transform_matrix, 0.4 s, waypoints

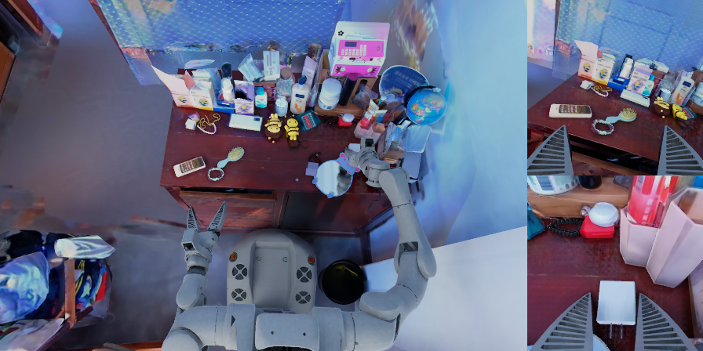R 683 -327 19, 61 0 -79, 0 -100 0, 58. L 361 264 179, 94 0 -35, 11 -96 27, 119. Camera 77 51 1323, 34 1 -94, 4 -100 0
right matrix: 0.792 0.004 0.610 0.683 0.005 -1.000 -0.001 -0.327 0.610 0.004 -0.792 0.019; gripper: 0.058
left matrix: 0.335 0.106 0.936 0.361 0.291 -0.957 0.004 0.264 0.896 0.271 -0.351 0.179; gripper: 0.119

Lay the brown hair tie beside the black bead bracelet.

right matrix: 0.787 0.000 0.617 0.678 0.000 -1.000 0.001 -0.325 0.617 -0.001 -0.787 0.048
